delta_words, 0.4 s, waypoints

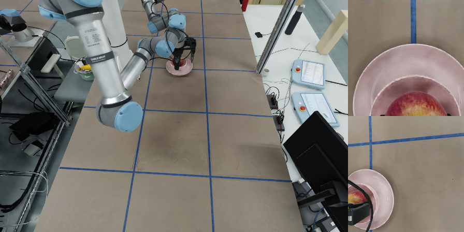R 17 787 921, 1 97 22, -6 22 -97, 87. L 31 933 1119, 1 100 0, -6 0 -100, 78. Camera 1004, 0 83 56, 100 0 0

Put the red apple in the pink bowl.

R right 0 open 1 L down 7 away 2 open 10
